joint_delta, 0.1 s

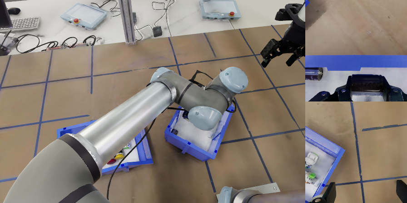R joints 61 -88 91 -89 -92 -23, 486 -498 297, -10 2 -99, -10 -100 -1, 88. L joints -138 -130 -72 -70 106 -99, 449 -203 88, 17 22 -96, 78 -63 -1, 43. Camera 152 2 772, 48 -8 -87, -17 -99 0

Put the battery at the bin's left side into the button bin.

L494524544433499495460
